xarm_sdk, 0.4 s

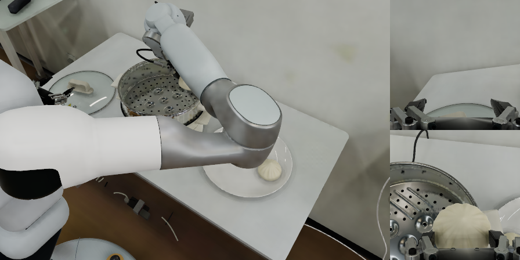R 544 -102 269, 42 5 -91, 14 -99 0, 68. L 366 347 160, 94 27 -22, 22 -95 -23, 90. Camera -96 -581 966, 53 38 -76, 58 -81 0
right.set_servo_cartesian([543.8, -102.4, 268.6, 179.7, -24.8, 8.0])
right.set_gripper_position(639)
left.set_servo_cartesian([366.4, 346.6, 159.8, -134.0, -71.4, -31.5])
left.set_gripper_position(850)

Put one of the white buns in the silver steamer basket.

right.set_servo_cartesian([563.0, -50.5, 270.0, 179.9, -25.1, 9.4])
right.set_gripper_position(539)
